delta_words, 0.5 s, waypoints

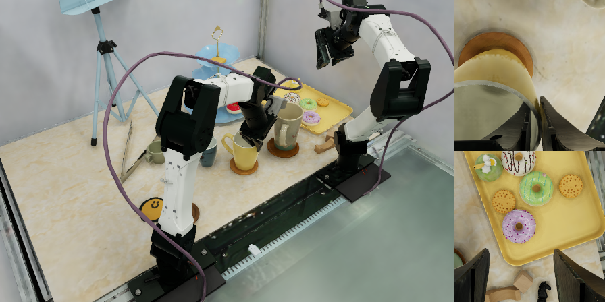R 316 553 1052, -25 71 66, 93 0 36, 52. L 92 700 807, 29 91 29, 78 -5 -62, 7. Camera 797, 0 66 75, 100 0 0

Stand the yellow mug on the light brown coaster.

R right 0 L right 2 down 2 near 1 tipaway 0 open 27
